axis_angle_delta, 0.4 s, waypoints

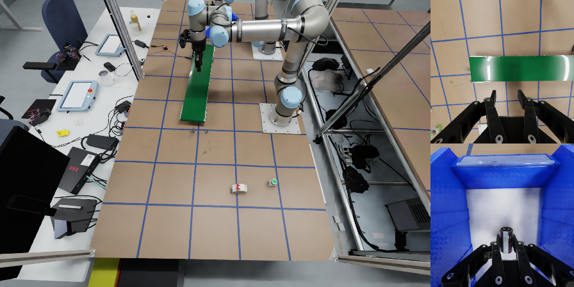R 433 -654 44, -1 0 -100, 39 -92 0, 31. L 542 245 303, 0 0 -100, -7 -100 0, 55. Camera 465 1135 1015, -2 -48 -88, -100 -1 4

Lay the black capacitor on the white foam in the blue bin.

right position: 0.0 0.0 0.2; rotation: -0.72 -0.67 0.17 0.1; gripper: 0.5
left position: 0.0 0.0 0.0; rotation: -0.01 -0.96 0.29 0.1
